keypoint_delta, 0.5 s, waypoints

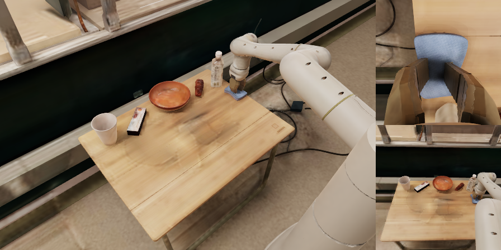R 254 935 1124, 0 100 0, -76 0 -65, 64. Camera 952, 0 73 69, 100 0 0

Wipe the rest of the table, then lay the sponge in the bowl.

R512470507472500474531500526
